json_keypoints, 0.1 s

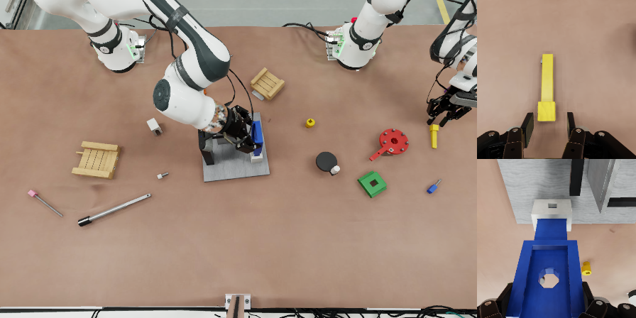R 473 74 186, -6 64 -77, -99 -11 -2, 77. L 349 792 30, 40 -9 -91, -21 -98 0, 44. Camera 827 30 932, -34 -2 -94, 0 100 -2
{"right": {"points": [479.7, -2.5, 277.7, 520.9, 79.5, 186.4, 424.1, 68.6, 184.9]}, "left": {"points": [300.6, 802.0, 139.1, 342.3, 760.4, 29.8, 355.5, 823.0, 29.7]}}

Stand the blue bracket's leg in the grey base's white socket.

{"right": {"points": [479.8, -2.8, 277.6, 500.8, 77.1, 186.0, 444.2, 70.7, 185.1]}, "left": {"points": [309.9, 804.3, 128.7, 352.6, 763.2, 19.6, 365.5, 825.8, 19.8]}}
